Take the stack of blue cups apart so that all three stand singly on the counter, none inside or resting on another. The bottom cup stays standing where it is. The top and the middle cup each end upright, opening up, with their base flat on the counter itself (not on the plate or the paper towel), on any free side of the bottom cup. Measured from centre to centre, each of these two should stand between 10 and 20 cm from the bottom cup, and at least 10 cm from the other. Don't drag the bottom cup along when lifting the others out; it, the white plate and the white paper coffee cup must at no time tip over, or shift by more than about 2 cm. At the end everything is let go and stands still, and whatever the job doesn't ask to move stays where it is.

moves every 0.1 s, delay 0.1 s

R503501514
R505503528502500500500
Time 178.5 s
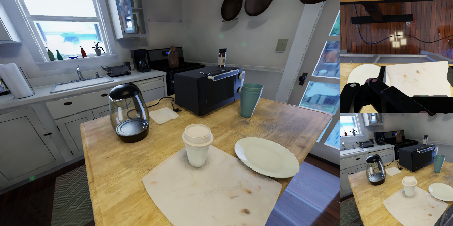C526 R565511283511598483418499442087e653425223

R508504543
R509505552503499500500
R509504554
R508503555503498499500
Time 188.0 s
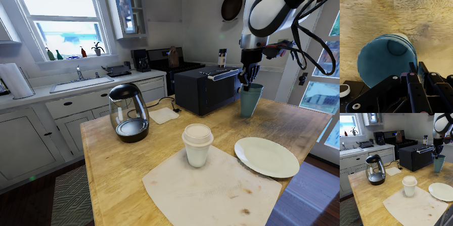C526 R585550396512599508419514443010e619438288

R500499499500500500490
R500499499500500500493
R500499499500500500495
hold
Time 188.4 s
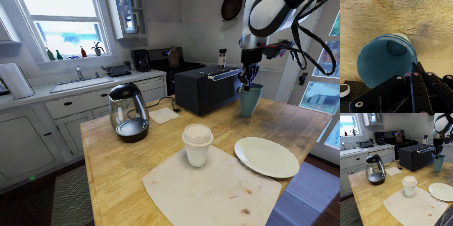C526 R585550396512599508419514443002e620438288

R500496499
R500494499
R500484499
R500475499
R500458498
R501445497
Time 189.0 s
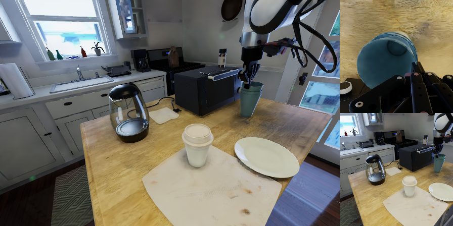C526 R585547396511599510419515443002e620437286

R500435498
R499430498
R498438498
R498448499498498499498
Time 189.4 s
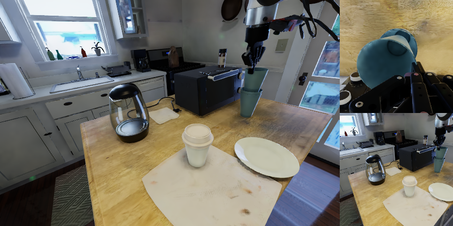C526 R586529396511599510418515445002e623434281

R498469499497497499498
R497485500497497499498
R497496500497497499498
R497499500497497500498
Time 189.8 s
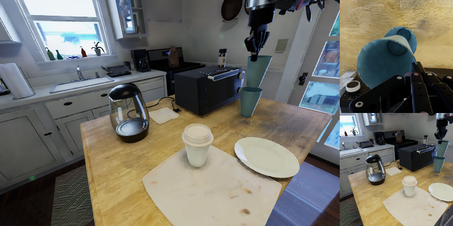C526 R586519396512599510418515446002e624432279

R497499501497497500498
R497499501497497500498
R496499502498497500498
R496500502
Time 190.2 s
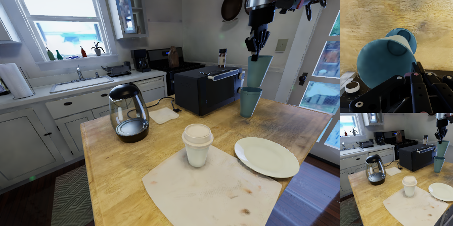C526 R586519395512599509419515444002e624432279

R496501502
R497501501
R498501500
hold
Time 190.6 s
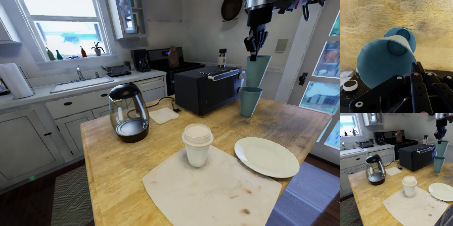C526 R585519396512599509420515442002e623433280

hold
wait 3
R502498488
R504497477
R505495463
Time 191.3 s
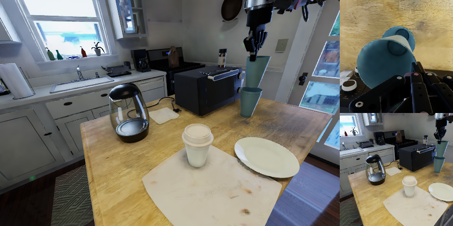C526 R585519396512599508419514442002e623432279

R507493450
R507493451
R508495447
R509498445502502500498
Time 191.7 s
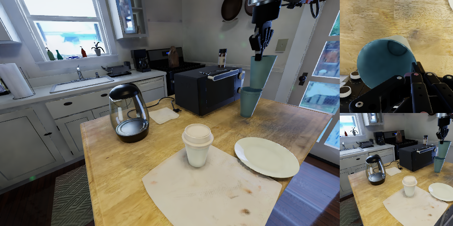C526 R585517386512599507420513441002e626429273

R509501444503502500498
R509511446503502500498
R510520448504502500498
R510525452504502499498
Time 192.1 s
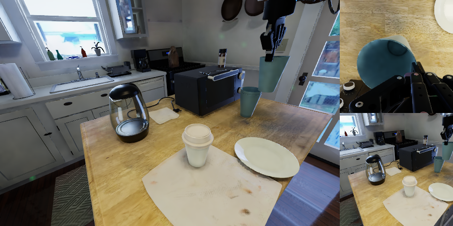C526 R586517373511599505420512441002e630425263

R509535462504502499498
R508541471505502499498
R507544478505502499498
R507548485505502499498
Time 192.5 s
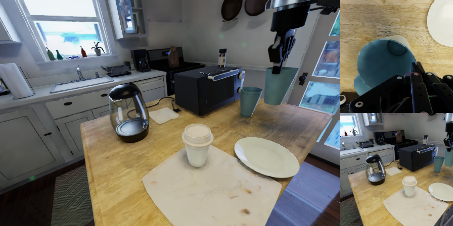C526 R587527363511599505420511441002e633423258

R505549490504501499498
R504548494504501499498
R503545498504501499498
R503540500504501499498
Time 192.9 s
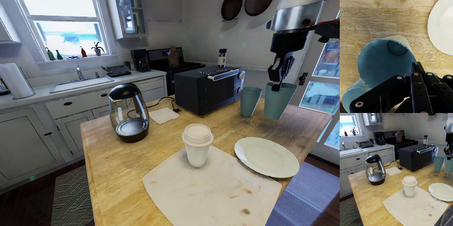C526 R588540359510599505420512441002e632424260

R503533501503501499498
R504526501503502499498
R504521501504502499498
R504517501504502499498
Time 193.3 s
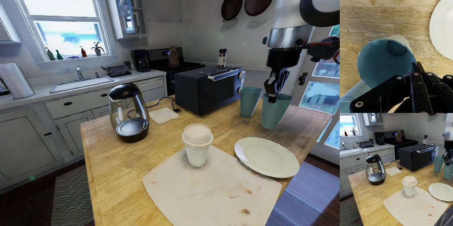C526 R588550359510599505420512441002e629425264

R504515501504501499498
R504514500503501499498
R504514500503501499498
R504511500503501499498
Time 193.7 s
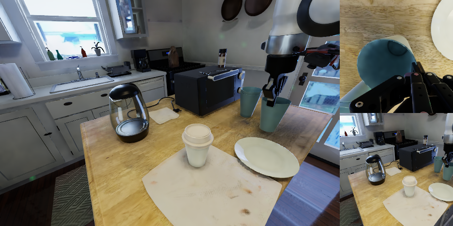C526 R588553359511599506420512442002e628426266

R505511500504501499498
R505510500504501499498
R505508500503501499498
R504506499503501499498
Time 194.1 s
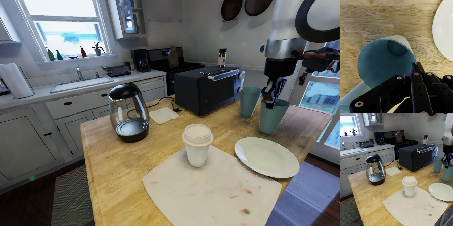C526 R588556360511599506420512441002e627426267

R504504500503501500498
R503504500503501500498
R503503500503501500498
R503503500503501500498
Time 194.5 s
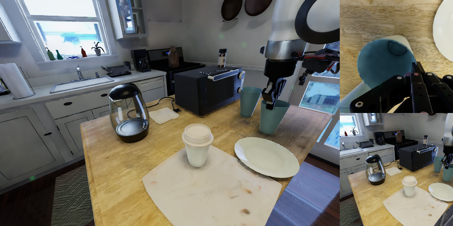C526 R588556360511599506420512442002e627427267

R503503499503501499498
R503502498
R501501498
hold
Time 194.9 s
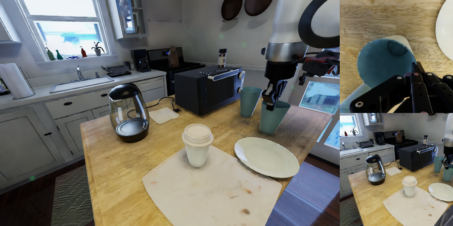C526 R589557360512599508419514443002e627427268

R500498498
R500498498
R500498498
R500498498
R500498499
hold
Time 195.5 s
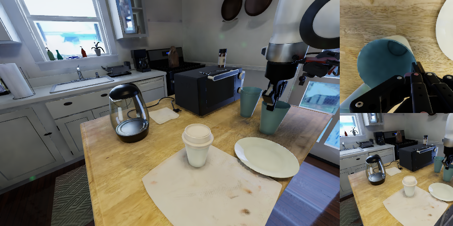C526 R589557360512599509419515443002e627426267

hold
hold
hold
hold
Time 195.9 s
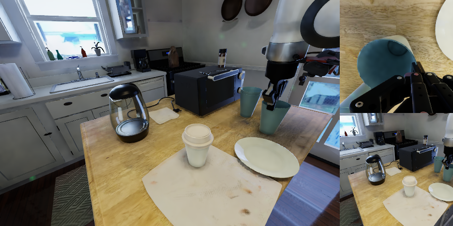C526 R589557360512599509419515443002e628426267

hold
R500500499500500500518
R500500499500500500518
R500499499500500500530
R500498499500500500520
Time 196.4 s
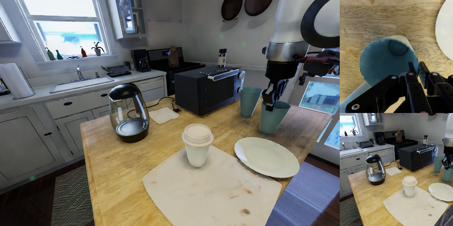C526 R589557360512599509419515443018e628426267

R499488499500500500511
R498479498
R496465501
R494454504
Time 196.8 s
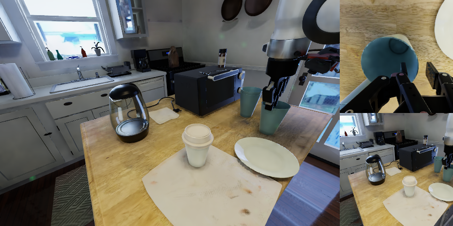C526 R588554360512599509419515443034e629426265

R493461520
R492472533
R491486541
R491498548496499501500
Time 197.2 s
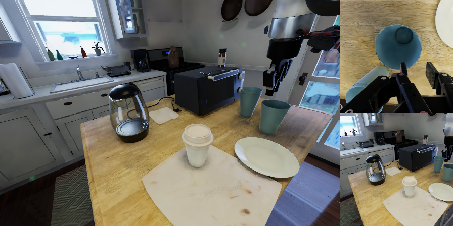C526 R588542364512599512419517444034e630425262

R490505553495499501500
R489509554495499501500
R489512554496498501500
R489513550496498501500
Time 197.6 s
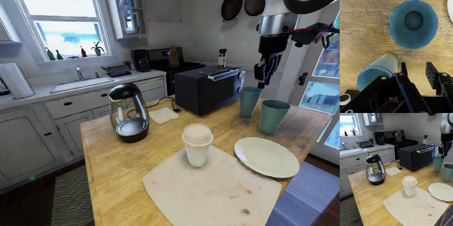C526 R587540376512599511418517445034e627427269

R489512544496498501500
R490511536496498501500
R490512530497498501500
R491513525497498501500
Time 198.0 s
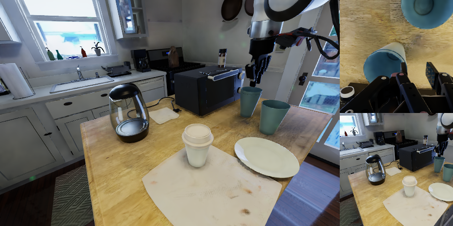C526 R586541387512599511418516445034e624432278

R492513521497498501500
R493513518496498501500
R493512516496498501500
R493511514497498501500
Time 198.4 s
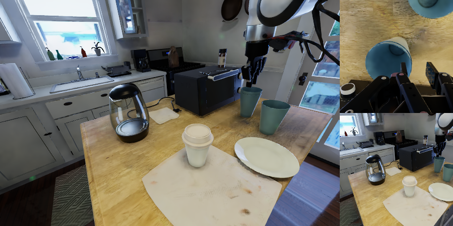C526 R586543391513599511418517445034e622434282

R493512512497497501500
R494514510497497501500
R494513508497498501500
R494511508497498501500
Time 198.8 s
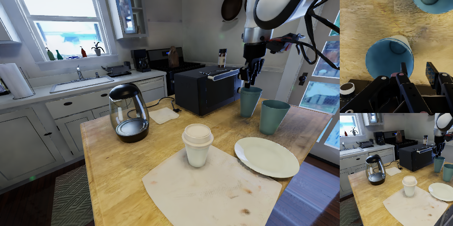C526 R585545393513599510418517445034e621435284

R494509507498498501500
R494507507498498502500
R495507507498498502500
R495507507498498502500
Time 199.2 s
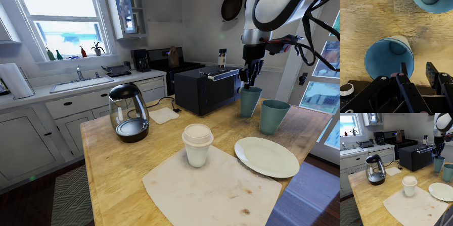C526 R585546393513599510418516445034e621436285

R495506506
R496505505
R497503502
R498501500
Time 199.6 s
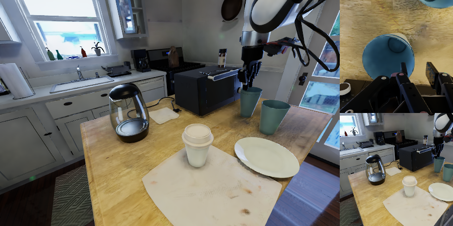C526 R584548395511599509419514443034e620437287

R499499498
R500498498
R501498498
R502498498
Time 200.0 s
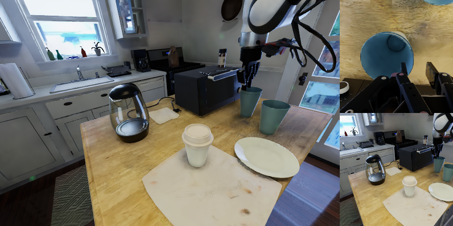C526 R583548396511599509419514443034e620438287

R502499498
R501499498
R501499498
R500499498
R500499498
R500499498
R500499498
R500499498
R500499498
R500499498
R500500498
hold
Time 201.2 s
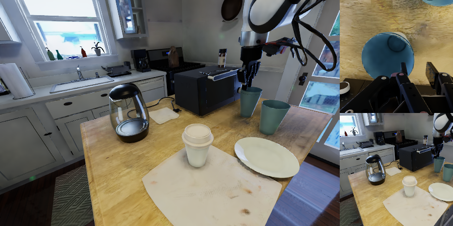C526 R584547395511599508419514443034e620438287

R501501498
hold
hold
hold
hold
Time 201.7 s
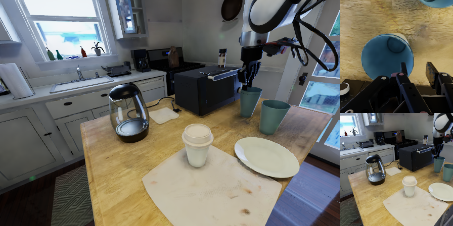C526 R584548395512599508419514443034e620438287

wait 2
R501509502
R502518503
R502520504500500500495
R502519506501500500495
R501515508501500500493
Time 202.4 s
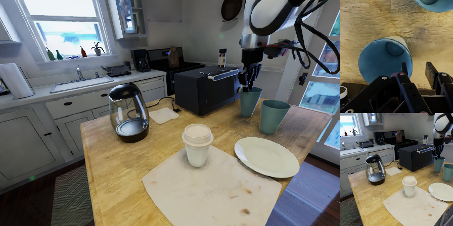C526 R585550393512599507419514443031e620438287

R501510509
R501507509502500500495
R500506510
R500506509502500500494
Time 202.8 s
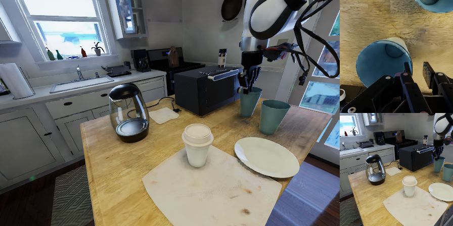C526 R585552394512599507419514443024e620438288

R501505508
R501504506500500500494
R501502505
R500499504500500499495
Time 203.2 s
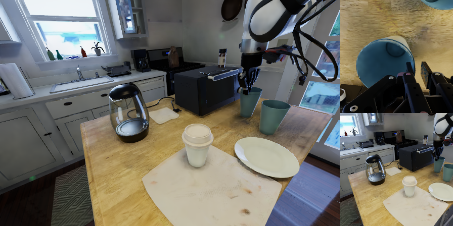C526 R585554395511599508419514443018e619439288

R499498504
R498498502500500499494
hold
R500500499500500499493
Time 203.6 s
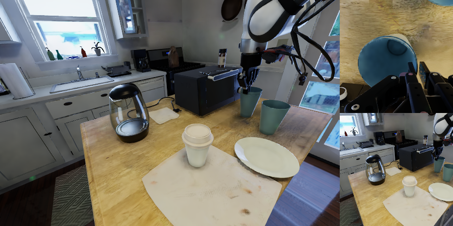C526 R585553396511599509419514443012e619439289

hold
R500500498500500499490
R500500498499500499493
R500499498499500500495
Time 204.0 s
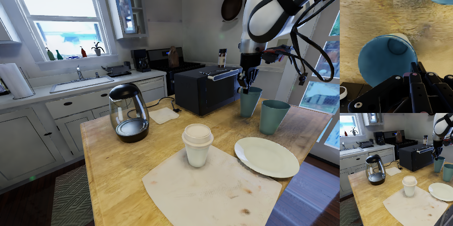C526 R585553396511599509419514443004e619439289

hold
R501497499
R501494499
R500484499
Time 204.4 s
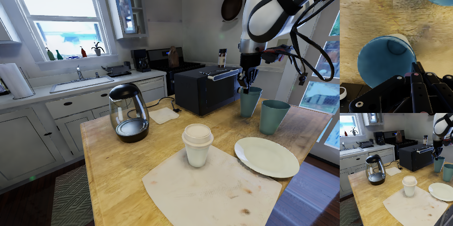C526 R585553396512599508419514443002e619439289

R500474499
R500457499
R500443497
R500432496
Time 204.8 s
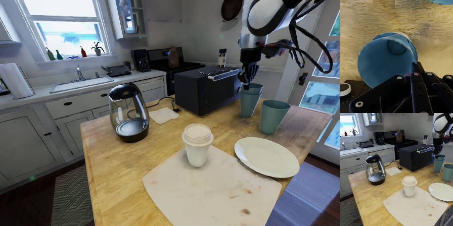C526 R585547397513599508419515443002e620438288

R500427495
R499435494
R499446494
R499467495
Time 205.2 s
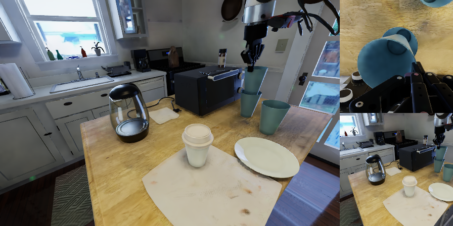C526 R585527397513599509418516445002e622435283

R498484496
R498496496
R498500496499498501498
R498500496499498502498
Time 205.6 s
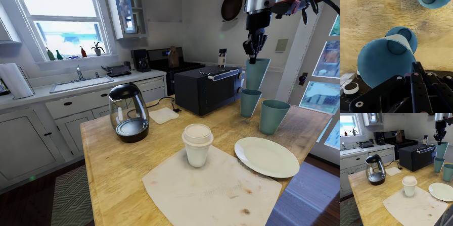C526 R585521397513599509418516445002e623433281

R498500497499498502498
R498500497
R498500497
R499500497
R500500498
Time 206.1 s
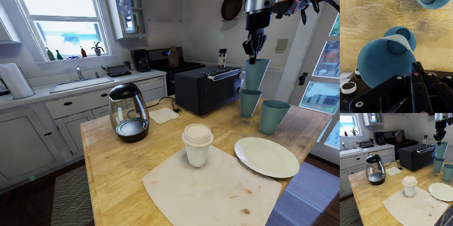C526 R585522396512599508419515443002e623433281

R501500498
R501499498
R502499499
R501499499
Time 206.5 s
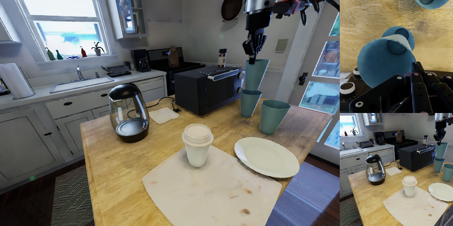C526 R585522396512599508419514443002e623433281

hold
hold
hold
hold
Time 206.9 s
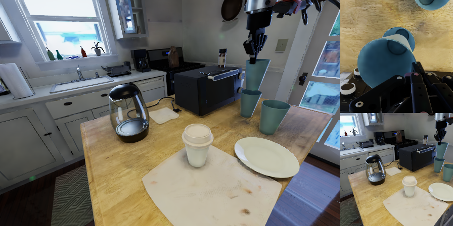C526 R585521396512599508419514443002e623433281

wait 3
R511499499
R521498498
R534496495
R543494493
R537494493
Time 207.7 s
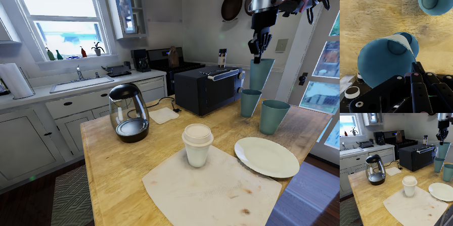C526 R591521395512599507419514443002e625432279

R539496492
R540498491
R540500492
R542507492
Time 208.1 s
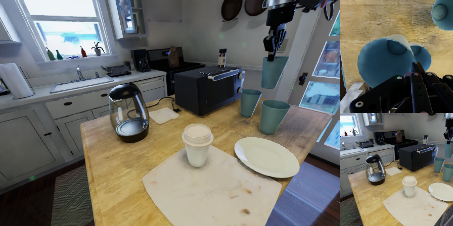C526 R603520393512599507419514443002e629429275

R541515492
R537519492
R529529494
R522536495
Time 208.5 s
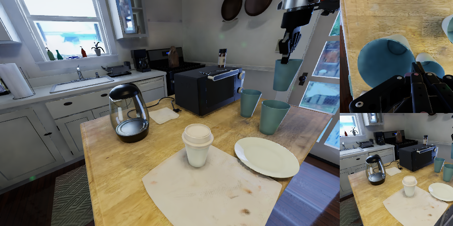C526 R615524391511599507419514444002e633428272

R516537497
R510542499
R506545502
R504545505
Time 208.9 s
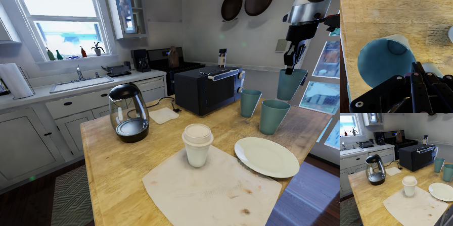C526 R620535388511599508419513443002e633428273

R503542506
R502536508
R502530508
R502524508
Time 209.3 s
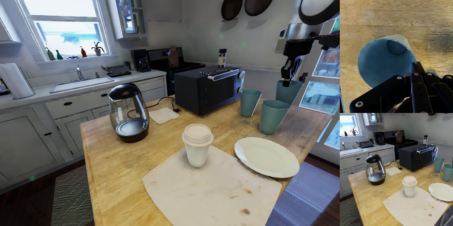C526 R620546387511599507419513443002e632429276

R502520508
R502516508
R502514508
R502513508
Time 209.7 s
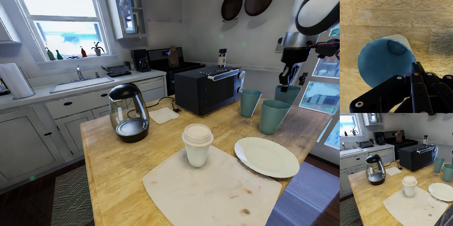C526 R620552388511599507419513443002e632431279

R502513508
R502513507
R501512507
R501509507
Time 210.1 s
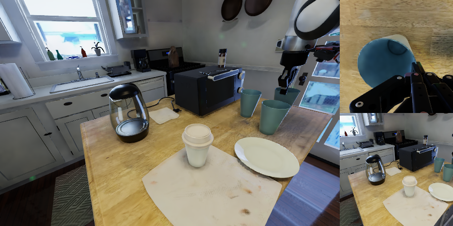C526 R620554388511599508419513442002e631431280

R501507507
R501505507
R501504507
R501504507
